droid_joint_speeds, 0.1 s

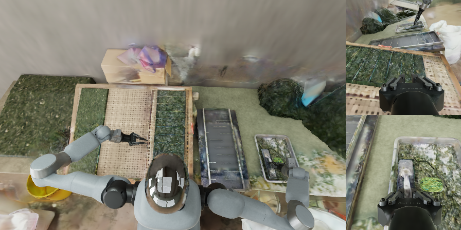R joints 60 -15 -121 65 56 -20 -38, 332 -736 72, 54 3 -84, 6 -100 0, 18. L joints 120 8 -54 -106 -53 -13 48, 379 180 231, 12 -83 -54, -99 -5 -14, 19. Camera -128 -16 1388, 54 2 -84, 5 -100 1

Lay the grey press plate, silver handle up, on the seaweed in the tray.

[-0.10, 0.10, -0.10, -0.02, 0.16, 0.11, 0.07, 1.00, 0.00, 0.00, 0.00, 0.00, 0.00, 0.00, 0.00, 0.81]
